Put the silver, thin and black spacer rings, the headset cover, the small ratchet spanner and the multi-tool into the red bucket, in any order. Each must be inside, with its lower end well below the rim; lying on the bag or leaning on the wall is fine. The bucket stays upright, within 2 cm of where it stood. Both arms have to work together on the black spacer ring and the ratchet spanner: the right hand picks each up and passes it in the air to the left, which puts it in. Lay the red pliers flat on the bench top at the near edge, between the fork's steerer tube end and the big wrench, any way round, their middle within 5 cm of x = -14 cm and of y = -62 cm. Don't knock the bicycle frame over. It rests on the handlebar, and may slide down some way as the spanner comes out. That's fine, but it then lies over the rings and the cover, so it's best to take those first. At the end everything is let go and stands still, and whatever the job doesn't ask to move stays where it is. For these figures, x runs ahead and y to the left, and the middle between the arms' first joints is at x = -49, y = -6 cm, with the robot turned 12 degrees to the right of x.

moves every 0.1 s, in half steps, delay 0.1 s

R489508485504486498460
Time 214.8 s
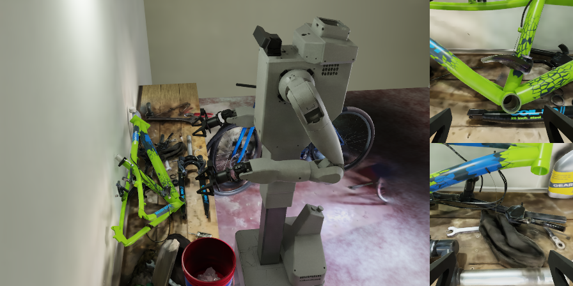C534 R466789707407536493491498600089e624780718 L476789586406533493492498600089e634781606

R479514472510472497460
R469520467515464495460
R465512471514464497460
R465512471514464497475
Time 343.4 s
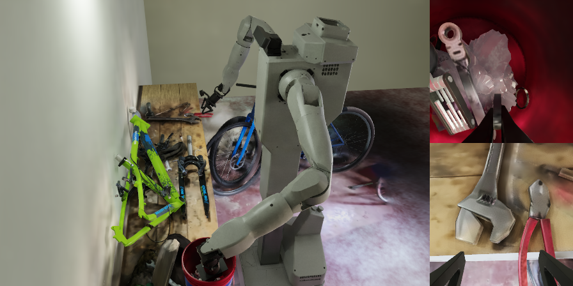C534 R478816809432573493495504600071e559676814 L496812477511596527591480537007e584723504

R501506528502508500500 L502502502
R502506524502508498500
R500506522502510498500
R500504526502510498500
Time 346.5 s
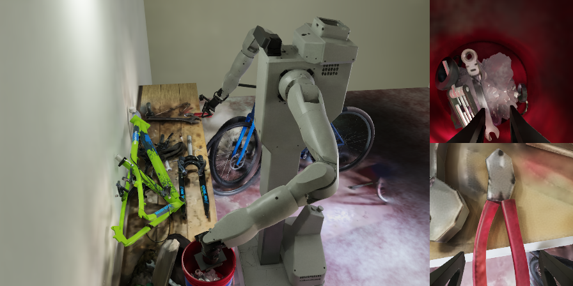C534 R478829820434575504507500600071e569695815 L492801482499596527591489540024e589712500

L498452518497492510500
L497436532497494514500
L502450504493496507500
R500498498500496500460 L502448504493496505500
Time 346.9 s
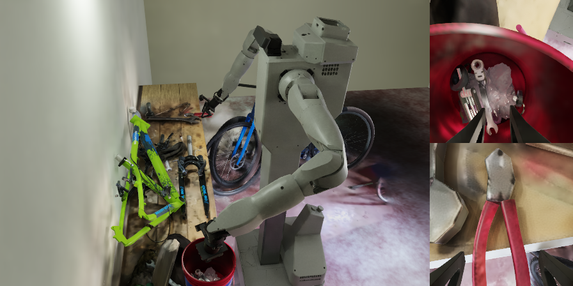C534 R478830819434575505507500600071e570696815 L491792486490596526590497544024e593697497

R500500500500496500460 L496444520497494510500
R498498500500498500464 L504462526
R500500500500500500470 L500454516498498504500
R500500500500500500470 L492448519499496506500
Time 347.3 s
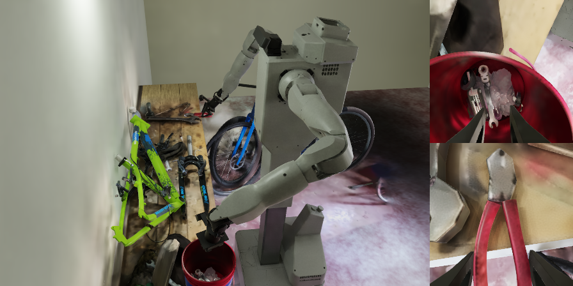C534 R477830819434575504505500600052e570695815 L489783489483595525588503547024e594682496

R500472500500500500470 L496442540502498504540
R500450500 L488434539501500506540
R492448501 L490456521500500504533
R478436500 L494464524500500502514
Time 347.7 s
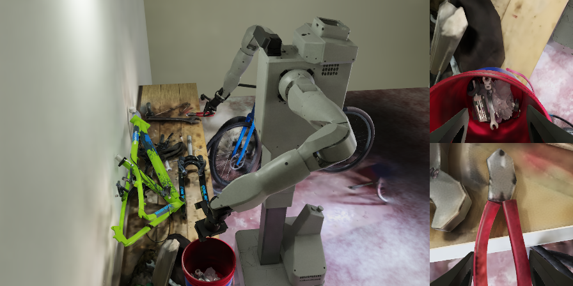C534 R481827819436577504506500600052e566689815 L488773496479594526587506548061e595672497

R475426490 L496462538502498502505
R475432467500494502490 L499472532
R468442453500490504490 L495478510
R460462436499490506490 L497494492
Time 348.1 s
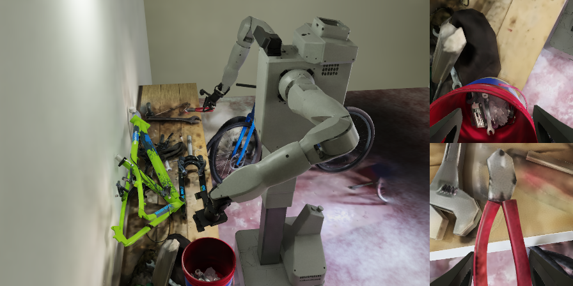C534 R479817816436577503504500600052e559677814 L487768502478594527587506548069e596667497

R466480431500490504490 L503502494
R473494429500490502490
R479500428500490502490
R483504428500490502490
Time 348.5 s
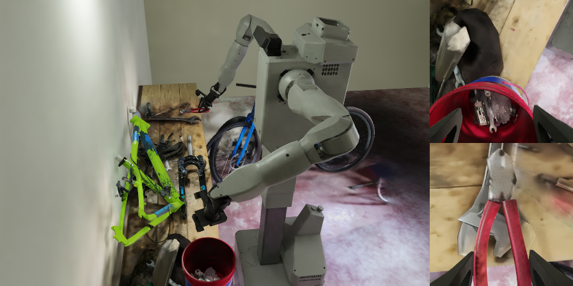C534 R472813804434576499497499600052e557675814 L487767501478594527587507549069e596667497

R483504426498490502490
R481502426498492502490
R479500428498492502490
R479500426498490502490
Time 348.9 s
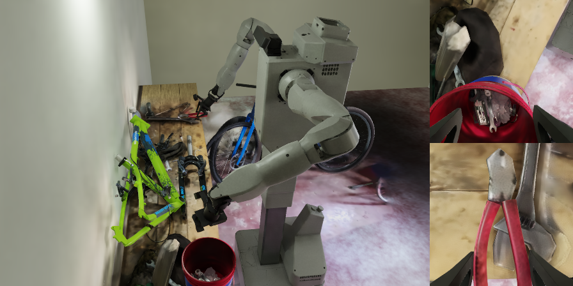C534 R469814790435576495491499600052e560682814 L487767501478594527587507549069e596667497

R481502426498490502490
R481504426498492502490
R481506426498492502490
R486512438496494502490
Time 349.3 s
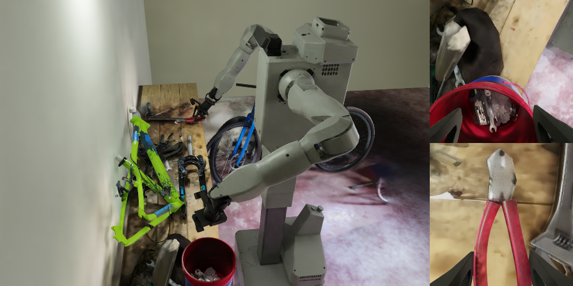C534 R465815777436576491484499599052e566693815 L487767501478594527587507549069e596667497

R484510454496496504490
R476512454497496506490
R477502470497498506490
R478512480497500506490
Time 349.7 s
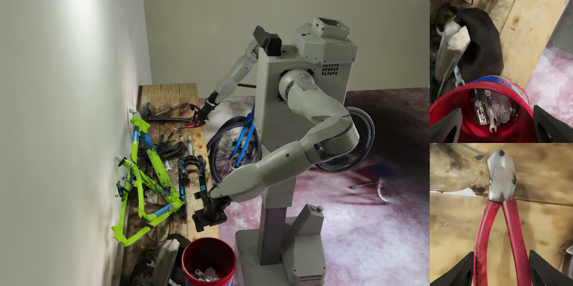C534 R465819768437577487480500598052e575709813 L487767501478594527587507549069e596667497

R485524493
R484524495
R489520491
R487512493
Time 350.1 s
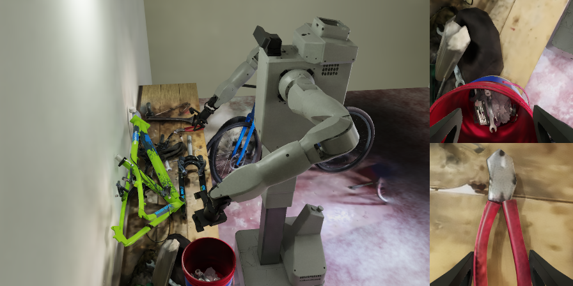C534 R464825767437577488480500598052e578719810 L487767501478594527587507549069e596667497

R484506498
R486506501
R488502497
R488502497
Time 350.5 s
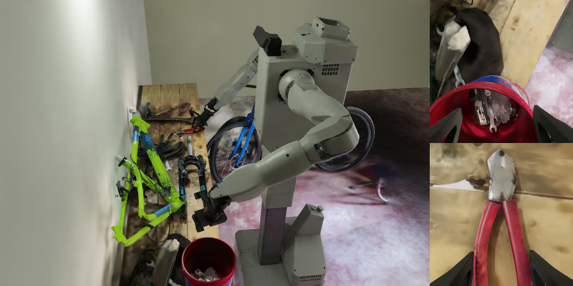C534 R464829767437576488480500598052e579723809 L487767501478594527587507549069e596667497

R490504495
R492508495
R496508498
R496502500
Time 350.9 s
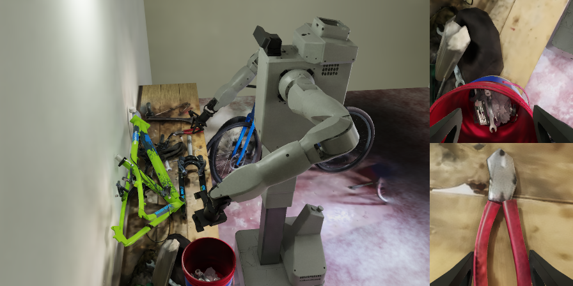C534 R462829767436575487480500598052e579726808 L487767501478594527587507549069e596667497

R500502500
hold
hold
R500502500500500500522
R500502500500500500522
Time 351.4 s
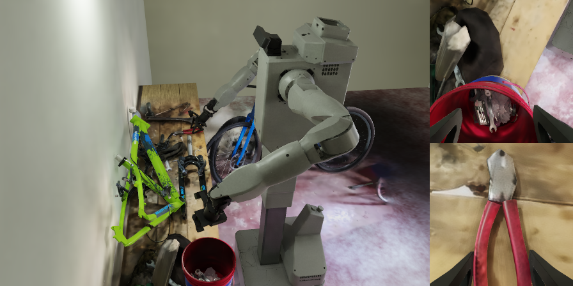C534 R462829767435575487480500598052e579726808 L487767501478594527587507549069e596667497

R500502500500500500520
hold
hold
hold
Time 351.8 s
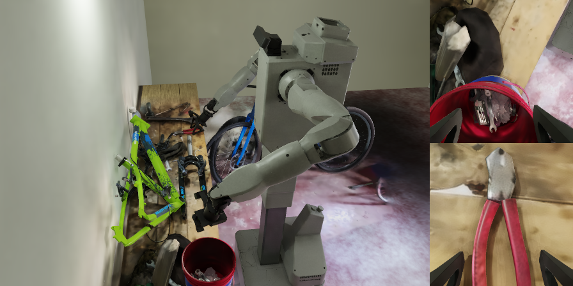C534 R462830767435575487480500598072e579725808 L487767501478594527587507549069e596667497

hold
R500476498
R500454498
R510436503
R509454509
R519462508
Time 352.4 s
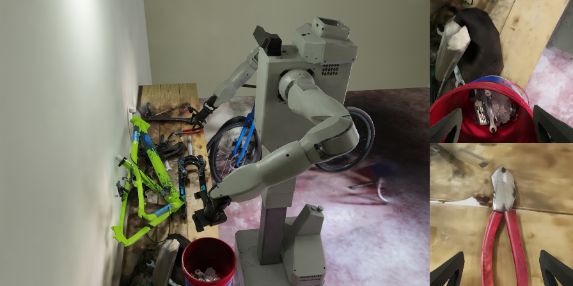C534 R461821766434574487480500598072e578718811 L487767501478594527587507549069e596667497

R522476502
R526476506
R525460508
R537430510
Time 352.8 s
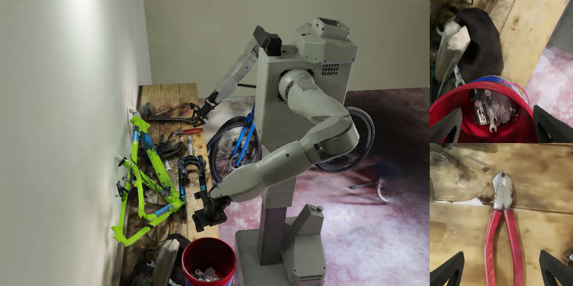C534 R464815767435574486480500598072e573704814 L487767501478594527587507549069e596667497

R542422504e355270484
R544414506e368278473
R551398513e381270463
R542396518e401288461
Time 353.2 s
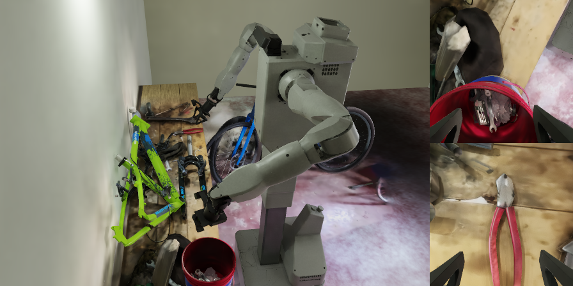C534 R468810766435575485479501598072e562686814 L487767501478594527587507549069e596667497

R528404521e423324463
R520422522e443362468
R512442519e462400474
R505464513e477440484
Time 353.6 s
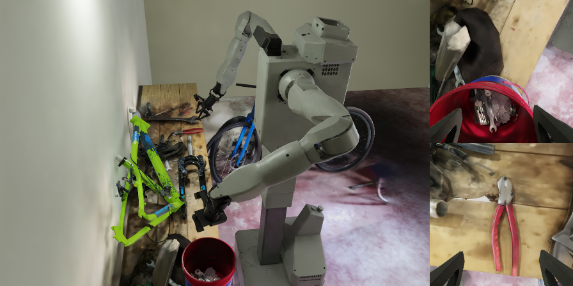C534 R472800768435575486479500598072e553669812 L487767501478594527587507549069e596667497

R498482504
hold
hold
hold
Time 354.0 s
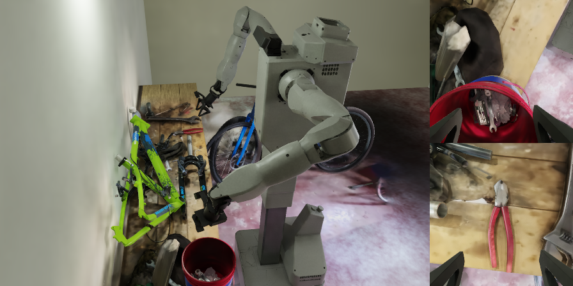C534 R472797769435575487479499598072e550662810 L487767501478594527587507549069e596667497

hold
hold
hold
hold
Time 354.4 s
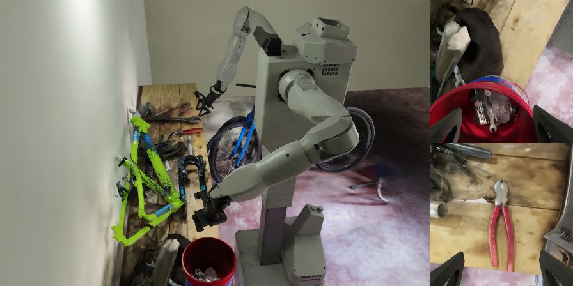C534 R472797769435575487480499598072e550662810 L487767501478594527587507549069e596667497

hold
hold
hold
hold
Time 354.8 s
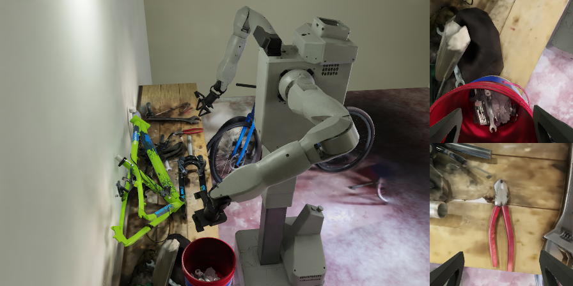C534 R472797769435575487480499598072e550662810 L487767501478594527587507549069e596667497

hold
hold
hold
hold
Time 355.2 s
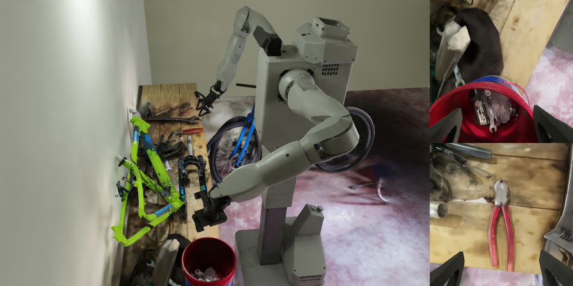C534 R472797769435575487480499598072e550662810 L487767501478594527587507549069e596667497

hold
hold
hold
hold
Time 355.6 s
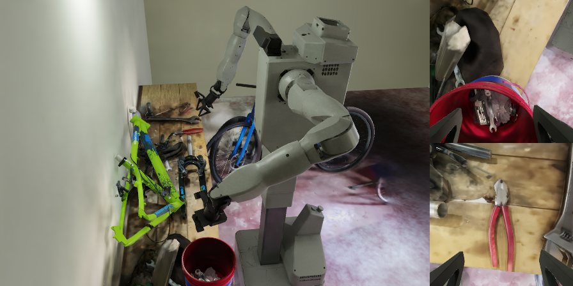C534 R472797769435575487480499598072e550662810 L487767501478594527587507549069e596667497

done
